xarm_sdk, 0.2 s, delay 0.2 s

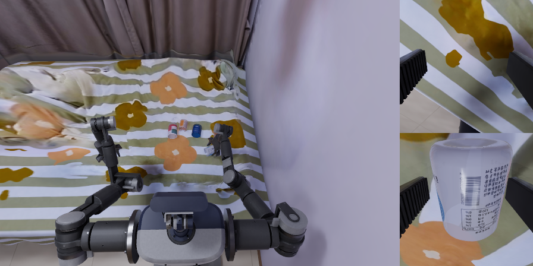R 641 -164 32, 12 27 -95, -89 -39 -23, 72. L 458 424 262, -6 3 -100, 65 -76 -6, 74. Camera -135 -39 1487, 53 -3 -84, -2 -100 3
right.set_servo_cartesian([640.5, -163.9, 31.7, -166.7, 11.4, -63.9])
right.set_gripper_position(817)
left.set_servo_cartesian([458.5, 423.8, 262.0, -176.6, 1.4, 40.3])
left.set_gripper_position(846)

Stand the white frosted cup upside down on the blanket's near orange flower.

right.set_servo_cartesian([641.4, -162.4, 28.0, -166.7, 11.4, -64.0])
right.set_gripper_position(731)
left.set_servo_cartesian([458.3, 423.8, 262.0, -176.6, 1.4, 40.3])
